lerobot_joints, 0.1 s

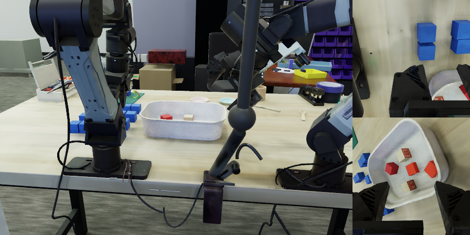R joints 64 56 42 -36 24 94, 197 -20 134, 63 34 -70, -39 -64 -67, 75. L joints 2 61 50 -72 -7 -87, 176 276 96, 12 13 -98, 99 -2 12, 53. Camera -547 22 349, 93 10 -36, 11 -99 0
{"right_j1.pos": 64.1, "right_j2.pos": 56.1, "right_j3.pos": 42.3, "right_j4.pos": -36.1, "right_j5.pos": 24.4, "right_j6.pos": 94.2, "right_grip.pos": 80, "left_j1.pos": 1.7, "left_j2.pos": 61.0, "left_j3.pos": 49.9, "left_j4.pos": -71.6, "left_j5.pos": -7.3, "left_j6.pos": -86.7, "left_grip.pos": 57}

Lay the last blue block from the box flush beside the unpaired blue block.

{"right_j1.pos": 64.2, "right_j2.pos": 56.1, "right_j3.pos": 43.1, "right_j4.pos": -38.9, "right_j5.pos": 24.5, "right_j6.pos": 94.3, "right_grip.pos": 82, "left_j1.pos": 1.5, "left_j2.pos": 61.0, "left_j3.pos": 54.5, "left_j4.pos": -77.8, "left_j5.pos": -8.8, "left_j6.pos": -87.3, "left_grip.pos": 58}
